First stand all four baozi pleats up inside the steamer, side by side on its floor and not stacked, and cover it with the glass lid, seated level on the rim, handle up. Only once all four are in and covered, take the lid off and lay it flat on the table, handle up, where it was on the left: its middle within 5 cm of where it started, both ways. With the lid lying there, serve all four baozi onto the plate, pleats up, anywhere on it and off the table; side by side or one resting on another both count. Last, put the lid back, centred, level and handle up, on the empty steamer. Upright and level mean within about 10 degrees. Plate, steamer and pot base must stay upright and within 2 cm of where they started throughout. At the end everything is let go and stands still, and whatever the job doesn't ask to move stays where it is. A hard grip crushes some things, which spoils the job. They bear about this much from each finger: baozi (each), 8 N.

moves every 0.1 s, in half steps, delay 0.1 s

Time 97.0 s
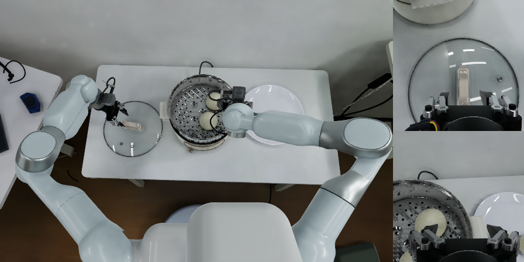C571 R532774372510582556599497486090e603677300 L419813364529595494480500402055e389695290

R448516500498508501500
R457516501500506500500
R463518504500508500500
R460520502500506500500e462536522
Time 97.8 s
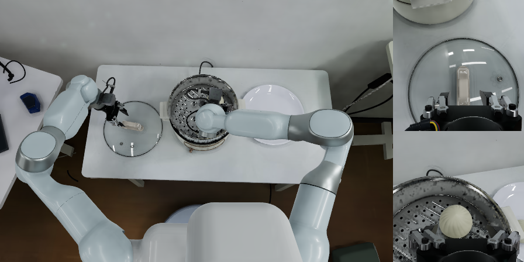C571 R519781374516582555597498475090e589686309 L419813364529595494480500402055e389695290

R488512501500504500500
R491512501
R489512498500502500500
R490512500502502499500
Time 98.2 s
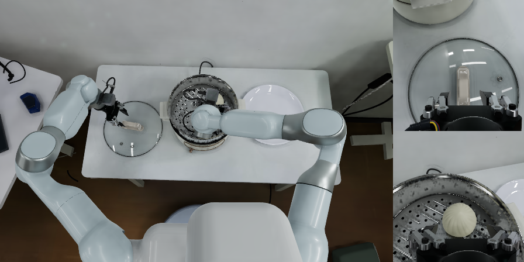C571 R517783374517582555596499473090e586688310 L419813364529595494480500402055e389695290

R493508500
R497504500
hold
hold
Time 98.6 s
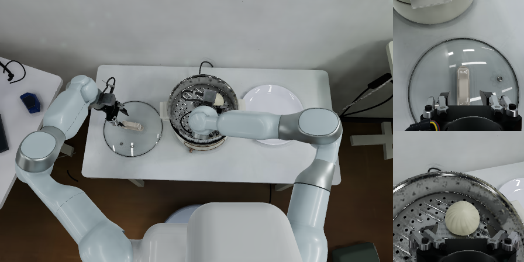C571 R516784374517581555596498472090e584690311 L419813364529595494480500402055e389695290

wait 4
R505520514
R508540526
R512556531
R511560534
R511548526e497546500
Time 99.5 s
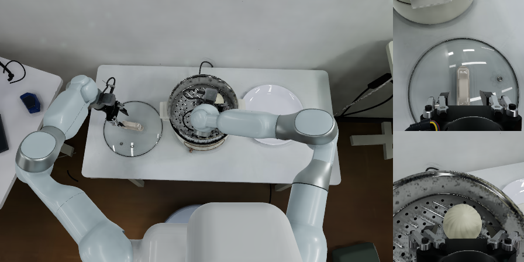C571 R517793380517581556596499473090e583694311 L419813364529595494480500402055e389695290

R507536517e500540497
R502520506497502502479
R501506502498502501479
R498498501500500500485
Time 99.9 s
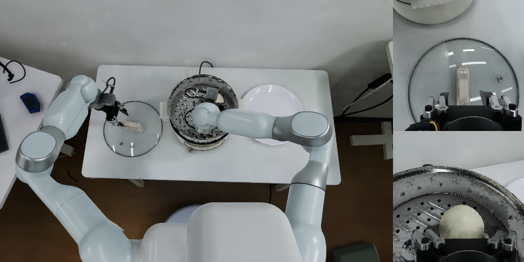C571 R518797383518582555596498472074e582699311 L419813364529595494480500402055e389695290

R500500500500500500495
hold
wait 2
R500474500
R500448500
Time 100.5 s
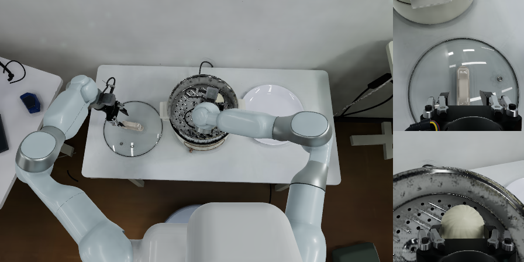C571 R519796382518582555596497472071e583697311 L419813364529595494480500402055e389695290

R503412505
R507392507
R514404510e534464489
R517424510e531476488
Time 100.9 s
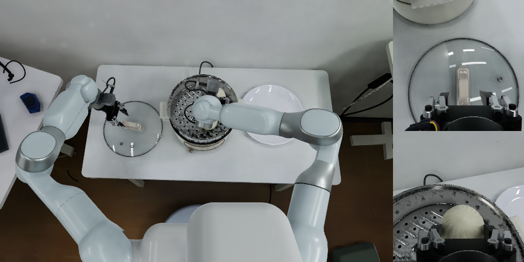C571 R519779383518582555596497473071e586691310 L419813364529595494480500402055e389695290

R515462504
R505484504
hold
hold
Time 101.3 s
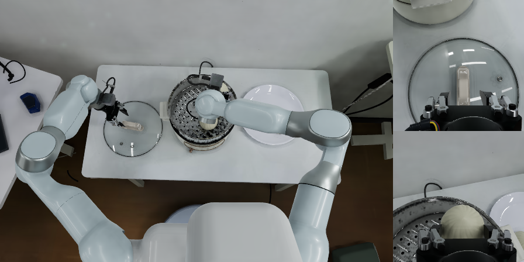C571 R521774383518581555596498472071e591688308 L419813364529595494480500402055e389695290

hold
R524498503500498500500
R550498509500496500500
R572498515500494500500
R578498516500494500500
R580498517500496500500
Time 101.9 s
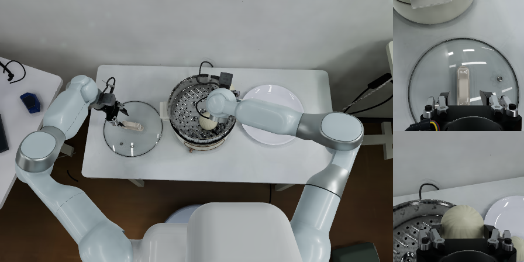C571 R531774385514582556597498478071e599688305 L419813364529595494480500402055e389695290

R580498517500496500500
R582500516502494499500
R582502516503494500500e560514460
R581510514500496500500e557520460
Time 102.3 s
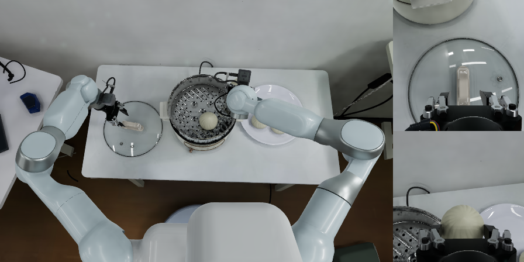C571 R546774389511581557599498484071e609687298 L419813364529595494480500402055e389695290

R577520512498496501500
R572526513500494500500
R575532513500494500500
R570544509500494500500
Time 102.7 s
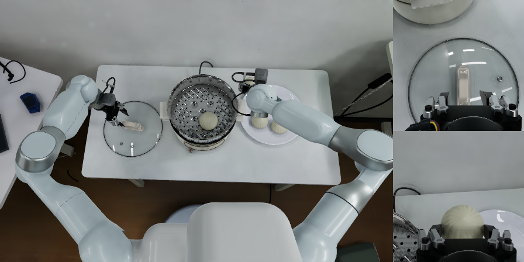C571 R558778391507582557599499490071e618690291 L419813364529595494480500402055e389695290

R567550509500494500500
R558560506497494500500
R553562506499494498500
R541568503499494498500e511538488
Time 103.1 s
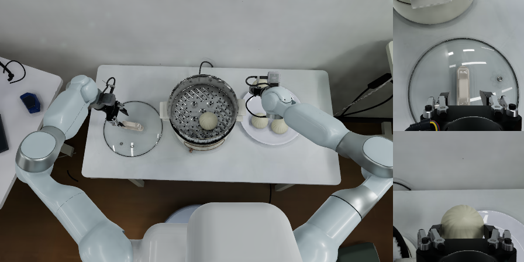C571 R568788394503581558600499496071e622694288 L419813364529595494480500402055e389695290

R537572501499494498500e508540490
R532574500498494501500
R532572500497494500500
R530574501499496498500
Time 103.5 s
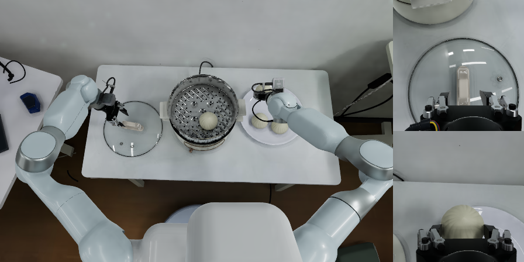C571 R575802395500582558600499501071e622700287 L419813364529595494480500402055e389695290

R524574503500494500500
R519576499499494498500
R520574501499496498500
R506548498e493534500
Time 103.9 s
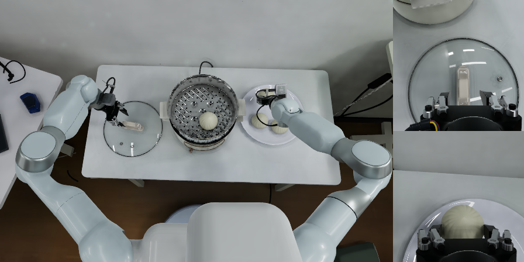C571 R579816396498581558600499505071e621705288 L419813364529595494480500402055e389695290

R505542497e494532499
R503542500
R504544499
R500532500499498498500
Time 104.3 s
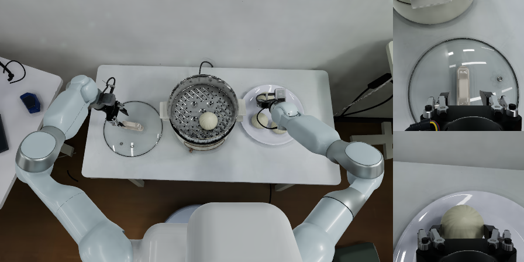C571 R580823396498582558600499505071e619710288 L419813364529595494480500402055e389695290

R499526498
R499522498
R499522498
R500520500
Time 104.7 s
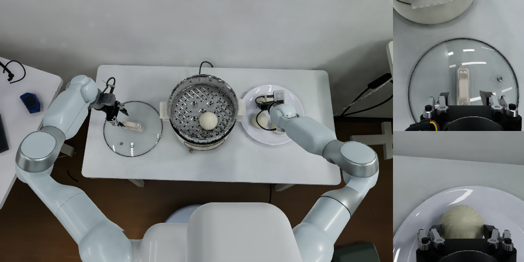C571 R580828396498582558600498506071e617713289 L419813364529595494480500402055e389695290

R497518500
R499518498
R497518500
R500512500
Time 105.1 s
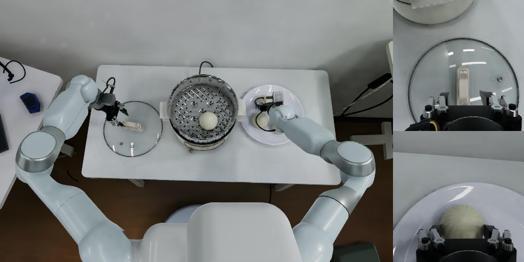C571 R580831396498582557600498506071e616715290 L419813364529595494480500402055e389695290

R497504500e501510494
Re504508495
hold
R503502498
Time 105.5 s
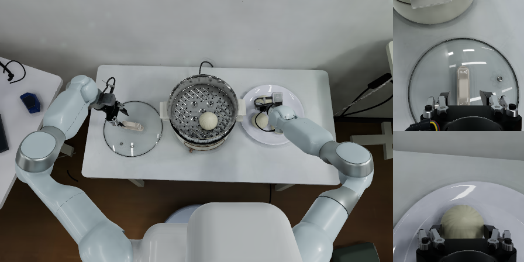C571 R580831396498582557600498506071e616716289 L419813364529595494480500402055e389695290

hold
hold
hold
hold
R500500500501498502520
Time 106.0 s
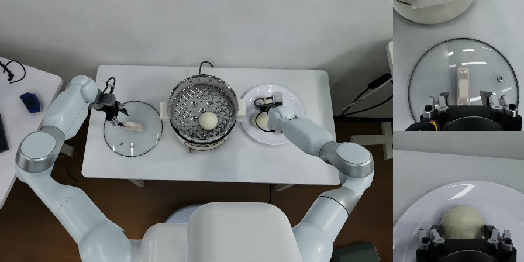C571 R580831395498582557600498506071e616716289 L419813364529595494480500402055e389695290

R500500500501498502520
R503500500500500500514
hold
hold
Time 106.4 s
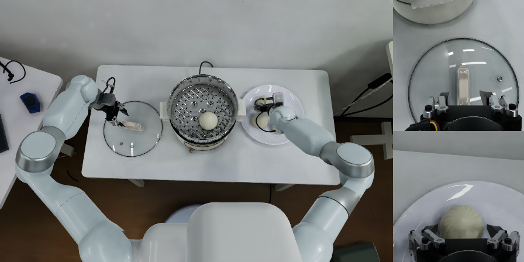C571 R580831395498582558600498506090e617715289 L419813364529595494480500402055e389695290

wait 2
R499474491
R497446482
R496408481500498500500
R493386480497494500500
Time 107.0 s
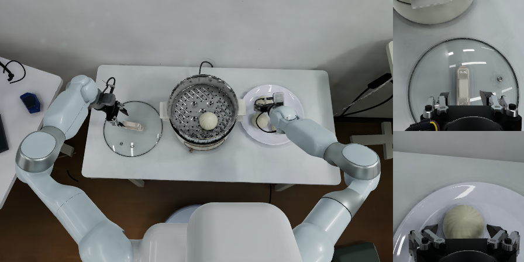C571 R579823392497583556600498508090e621711286 L419813364529595494480500402055e389695290

R485374486497492500500
R481372491497490500500e533454470
R473374492497488500500e524456476
R474376494497490500500
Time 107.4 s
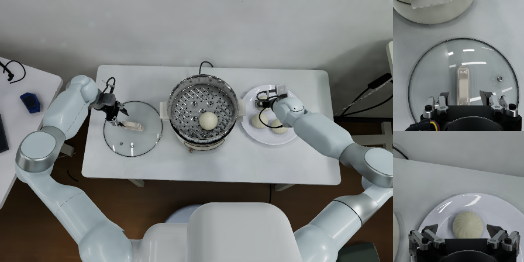C571 R575800388494585552599497516090e627700281 L419813364529595494480500402055e389695290

R458386485494488499500
R446392479496486498500
R440416476497486500500
R441438475497488500500e491448511
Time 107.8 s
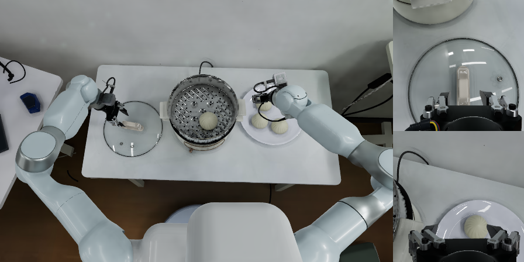C571 R565780383491588547597497525090e628692280 L419813364529595494480500402055e389695290

R442462473496490498500e483446517
R439468472498490497500
R435478470496490498500
R433488467494490499500
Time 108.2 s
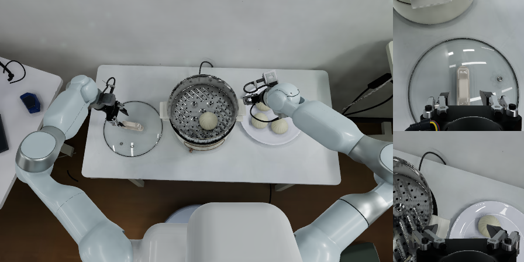C571 R553775377489590543595497531090e625684283 L419813364529595494480500402055e389695290

R433494467496490498500e470460526
R431496465497490500500e465452527
R434496466498490497500
R434500466496490498500
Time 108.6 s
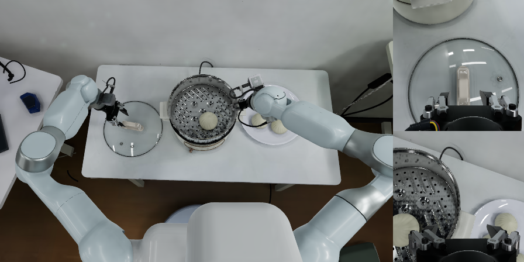C571 R541774370487591540593497536090e619679288 L419813364529595494480500402055e389695290

R433504464496490498500
R434506466496490498500e456464531
R431510465494490499500e449460531
R439510469498490497500
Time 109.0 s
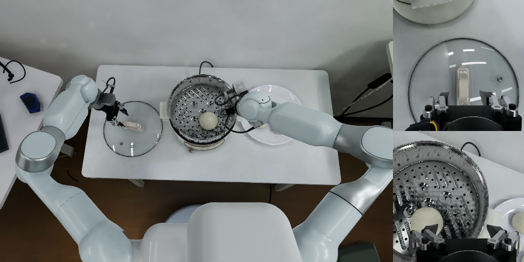C571 R528776363486592536591498541090e613675293 L419813364529595494480500402055e389695290

R461508479499494498500
R466512480496494498500
R466514480e462474519
R465514481497494500500e458470517
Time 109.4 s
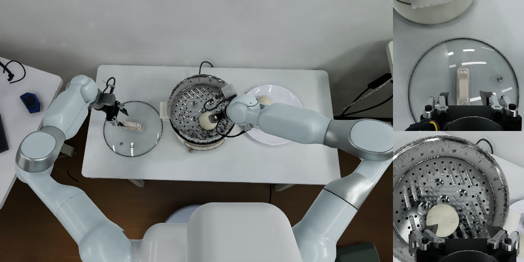C571 R520778359485593534590499544090e607672297 L419813364529595494480500402055e389695290

R478510486499494498500
R483508493
R484510492499498498500e474482508
R485512489e470478509
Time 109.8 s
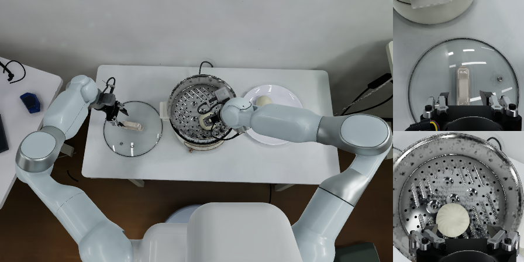C571 R515780356484593532588499547090e601669299 L419813364529595494480500402055e389695290

R488506494
R489506495499498498500
R490508492
R490510492e477484506
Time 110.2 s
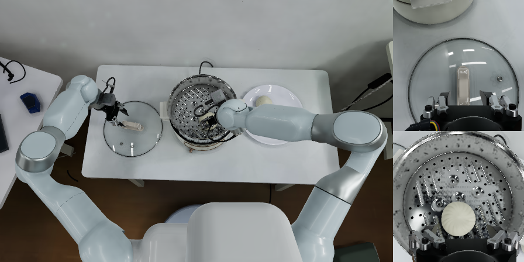C571 R513781355485594532588498548090e597666301 L419813364529595494480500402055e389695290

R494506495e478478503
hold
hold
hold
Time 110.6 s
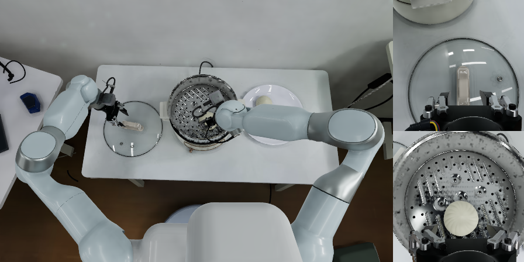C571 R512782355485594531588498548090e594665302 L419813364529595494480500402055e389695290

hold
R495524506
R490546514
R492564516
R490568517
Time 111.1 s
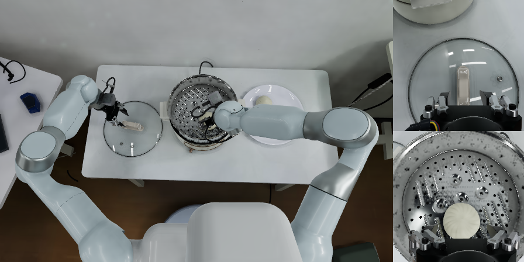C571 R511789357485594532588498548090e592668304 L419813364529595494480500402055e389695290

R492556513
R494542509
R496522505500498500479
R498510501500498500479
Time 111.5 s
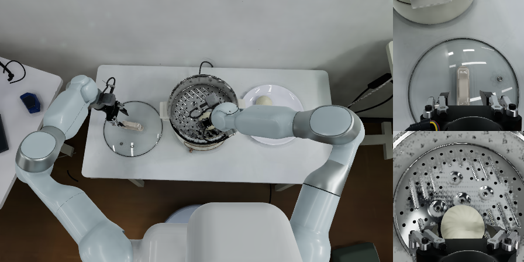C571 R509797359485594531588498548084e589673307 L419813364529595494480500402055e389695290

R501502502500500500485
R501502502500500500495
hold
hold
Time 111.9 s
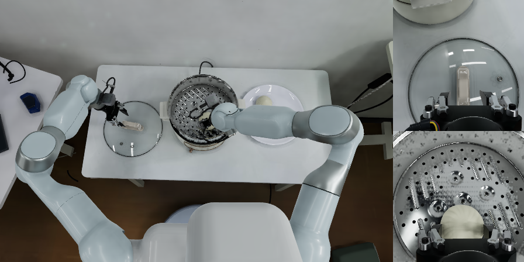C571 R509797359484594531587498548070e589673307 L419813364529595494480500402055e389695290

hold
R503474500
R503448500
R502412506
R506392508e517430469
R511402512e517434469
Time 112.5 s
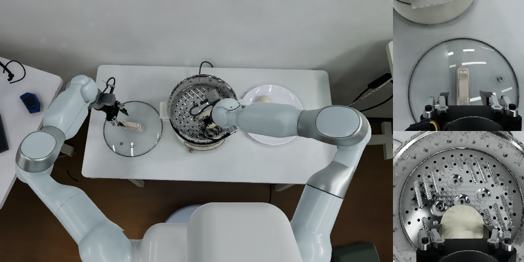C571 R510784359485594530587499549070e591667304 L419813364529595494480500402055e389695290

R516422513
R513458508
R503482505
R500496500
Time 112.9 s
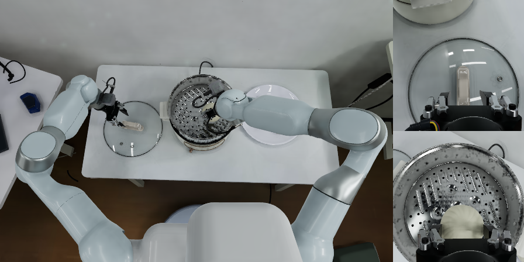C571 R513775360485594531587498549070e594659300 L419813364529595494480500402055e389695290

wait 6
R522498507
R546498514
R568500523
R574502526e526484477
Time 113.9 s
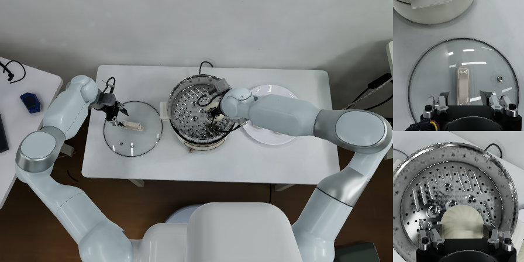C571 R519774362484594531587499550070e598659297 L419813364529595494480500402055e389695290

R577500526e520476476
R580498530
R578498528
R577500526
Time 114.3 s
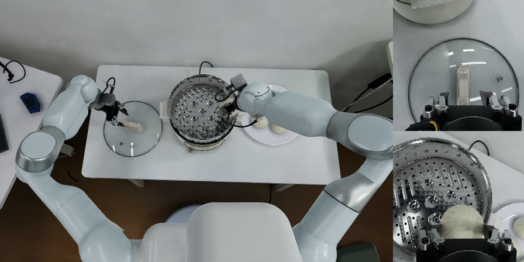C571 R533774367484594531587499550070e603656293 L419813364529595494480500402055e389695290

R577500526e509480481
R577500526e500472483
R580502530
R574508529
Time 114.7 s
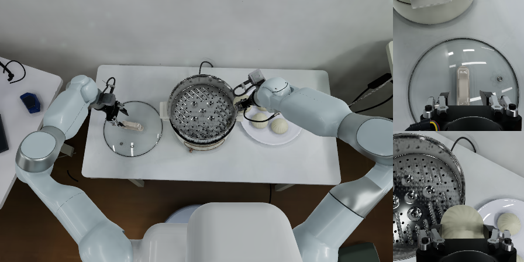C571 R547775371484594531587499549070e606655289 L419813364529595494480500402055e389695290

R575518523
R574526522e494494502
R571534518e484492509
R572534523
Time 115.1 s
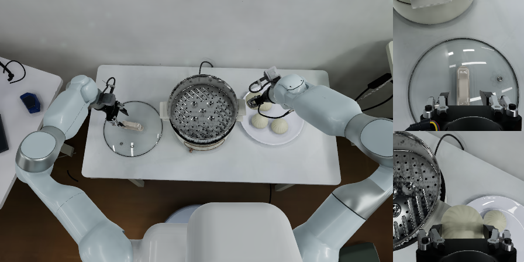C571 R561779375483594531587499549070e608656289 L419813364529595494480500402055e389695290

R564540521
R563546517
R562552515e489522520
R560554516e484522523
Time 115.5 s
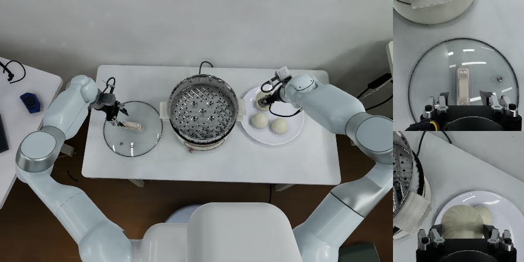C571 R572787380483593532587499549070e608659291 L419813364529595494480500402055e389695290

R558556513
R554558514
R554560514
R555560513
